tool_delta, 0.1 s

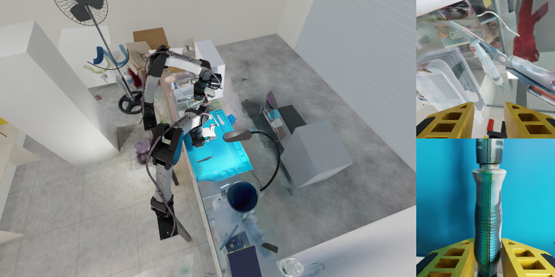R -61 877 549, -1 100 4, 34 4 -94, 20. L -73 837 873, -26 93 25, 3 26 -96, 26. Camera 930, 0 84 55, 100 0 0

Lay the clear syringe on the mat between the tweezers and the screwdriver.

R491503531496497502480 L500508535497497499501
